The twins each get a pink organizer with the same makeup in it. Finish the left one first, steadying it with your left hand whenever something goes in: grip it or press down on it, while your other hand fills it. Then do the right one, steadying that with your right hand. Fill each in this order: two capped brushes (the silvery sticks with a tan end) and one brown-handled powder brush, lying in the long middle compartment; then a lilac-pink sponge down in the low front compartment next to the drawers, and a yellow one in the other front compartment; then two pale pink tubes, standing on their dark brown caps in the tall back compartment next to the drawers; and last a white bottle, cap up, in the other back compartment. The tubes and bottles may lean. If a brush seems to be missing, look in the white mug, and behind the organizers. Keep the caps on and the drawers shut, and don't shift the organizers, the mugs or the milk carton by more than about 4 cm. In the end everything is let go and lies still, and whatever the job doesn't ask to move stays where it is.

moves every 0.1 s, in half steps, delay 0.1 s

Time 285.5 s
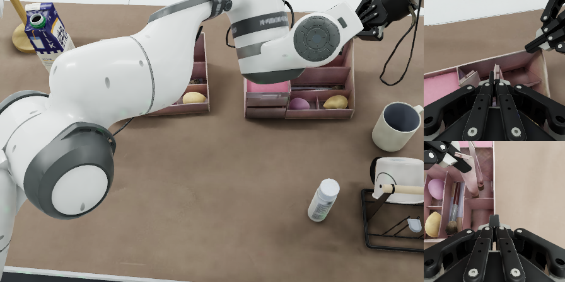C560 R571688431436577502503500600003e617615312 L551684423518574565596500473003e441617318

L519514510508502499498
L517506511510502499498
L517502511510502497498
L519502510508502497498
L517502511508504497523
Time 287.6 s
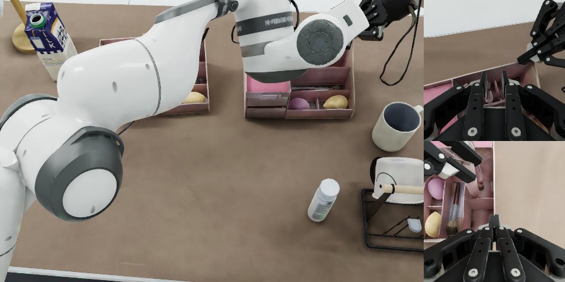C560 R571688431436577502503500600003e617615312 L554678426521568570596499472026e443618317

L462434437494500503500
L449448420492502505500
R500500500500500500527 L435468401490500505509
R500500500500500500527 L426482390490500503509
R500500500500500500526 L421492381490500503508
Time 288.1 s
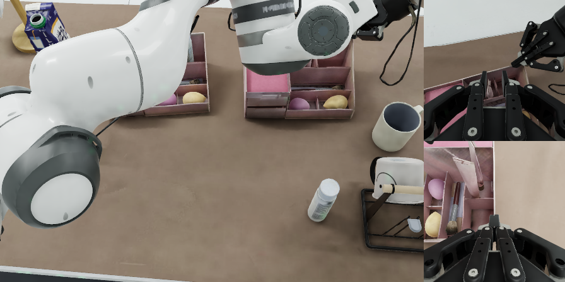C560 R571688431436577502503500600010e617615312 L552665420522567571595500470030e439609312

R500500500500500500514 L431502404492500503500
R500488500 L431508402492498503508
R500478500 L433512398494498501508
R500468500 L432514390494500501507
R500474498 L438512409
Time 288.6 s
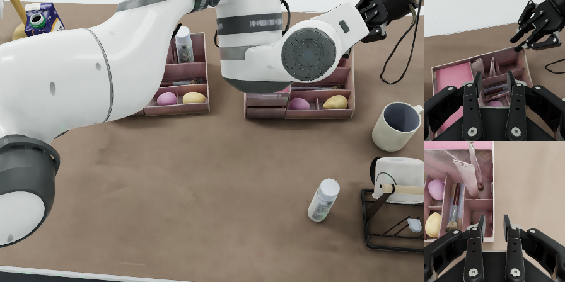C560 R571686432436576502502499600030e617615311 L546663405523568570595500469042e431596303

R502462496497506494500 L437510407498498502508
R501450494495510490500 L441510403500498502508
R501438490493514487500 L442514393500500502508
R503452488495512486500 L448512412
R507466469494514482492 L452512410502498502508
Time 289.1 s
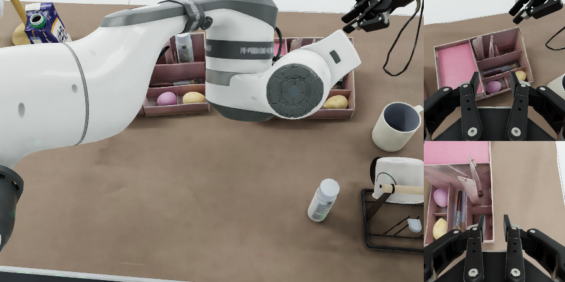C560 R570676432437577504507500600030e615611309 L542665390524568569595499468050e426589295

R513480449492516477492 L457514405502498502508
R518486428492520473493 L462518393502498502508
R517494440494518476500 L464514413
R518518430496520474493 L466512413
R521542424494522472493 L468512413504498502500
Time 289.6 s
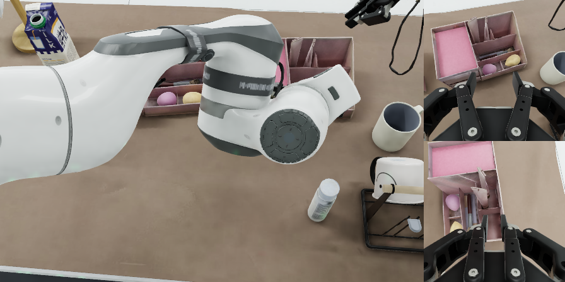C560 R569669425444582506516503599022e613601302 L541667376525568569594498467058e424585287

R523562416493524470493 L473516402
R522554430496518474500 L471514420
R522554430496518474492 L475512420504496504500
R524556428496520474493 L477510418504496504500
R523564424496524472494 L482514409506496503500
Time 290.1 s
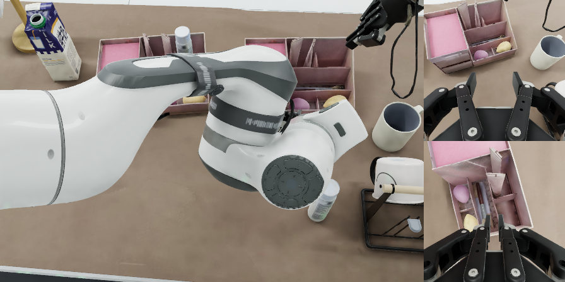C560 R570676414454589508527505596011e609592292 L543670361527567569594497465058e423583282

R521550438498518476500 L478510430507496505500
R520550436498518476493 L481510427507496505500
R520548436498520476492 L483510427506496503500
R522552434498520476493 L487510427506494503500
R519544442498518478500 L484510435506494503500
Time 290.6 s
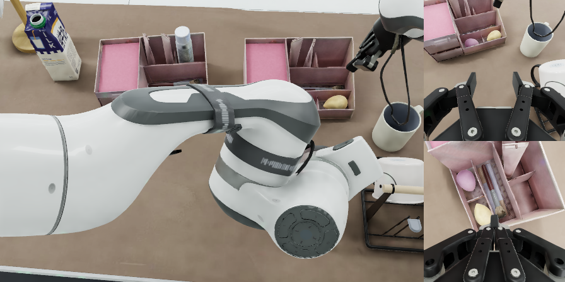C560 R571686404466593509539505592000e605587285 L547672347528567569593497464058e423582278

R517538448500514480500 L483510443506496503500
R518528456500512482500 L482510453504496504500
R519524462501512484500 L481510464504496504500
R517520466501510486500 L479510470504494504500
R516516472503508486500 L478510474504494504500
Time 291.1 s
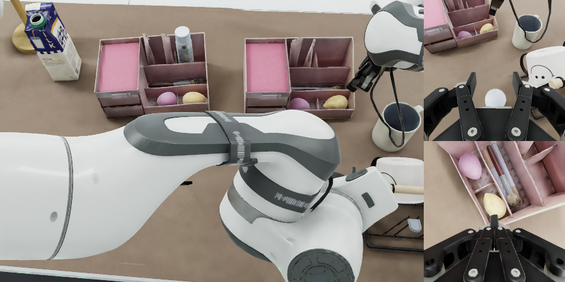C560 R572693396474596509547504588000e603584281 L550672338529566570593497464058e424582276

R514514477503506488500 L480512476504496504500
R514512479503506488500 L480512478504496504500
R514510479503506490500 L480514480504496504500
R514510481503506490500 L480516480505496506500
R513508483503504490500 L478516484503496506500
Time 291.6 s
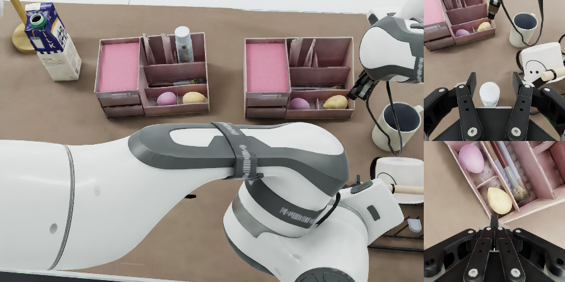C560 R572696393478597509550503586000e602584280 L551672334529565570593498464058e425582275

R513504487503502492500 L479514488502496504500
R511500491503502492500 L477514494502496504500
R511498493503502494500 L476512496502494504500
R512498495503502494500 L476512496502494504500
R512498495503502494500 L476512496502496504500
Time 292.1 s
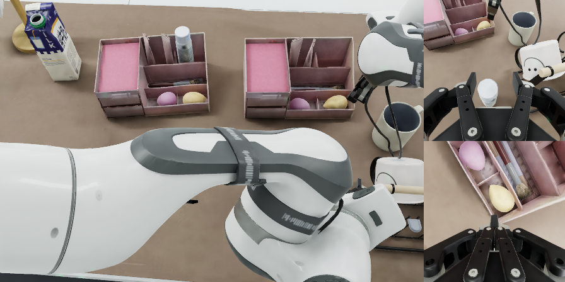C560 R572697392480597509551503586000e601583279 L551673332529565571593498464058e425582275

R510498495503500494500 L480512496
R506498495 L484508497
R502500496 L488500501
L492496503
L494492505
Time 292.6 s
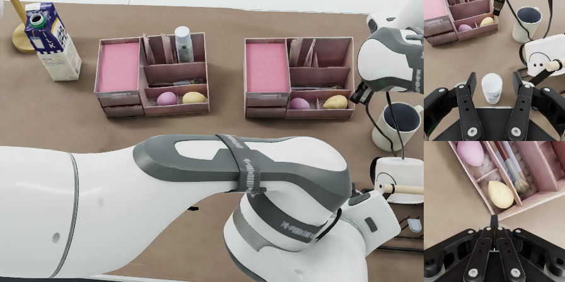C560 R573697391482598511551500586000e601583278 L549675331526565571594500465058e425582275

L496492502
L496492500
L498494498
L498496498
hold
